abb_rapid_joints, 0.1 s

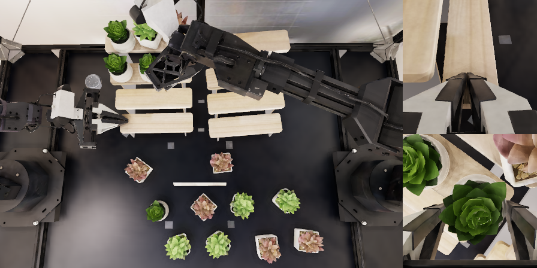R joints -24 32 -33 -11 72 32, 266 49 189, 28 23 -93, 60 -80 -2, 51. L joints 68 13 67 -109 64 170, 171 205 65, 3 -92 -38, -100 -3 -1, 0. Camera -4 -4 713, 21 0 -98, 0 -100 0
T_ROB_R: MoveAbsJ [-23.7,32.3,-32.6,-10.8,71.8,31.7], vmax, fine, tool0;
T_ROB_R: g_MoveTo 51.3;
T_ROB_L: MoveAbsJ [68.0,13.1,67.0,-109.1,63.5,170.3], vmax, fine, tool0;
T_ROB_L: g_MoveTo 0.0;

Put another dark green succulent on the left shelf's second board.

T_ROB_R: MoveAbsJ [-24.0,33.3,-31.4,-10.8,71.3,31.7], vmax, fine, tool0;
T_ROB_R: g_MoveTo 29.4;
T_ROB_L: MoveAbsJ [67.9,13.7,67.5,-108.8,62.4,169.9], vmax, fine, tool0;
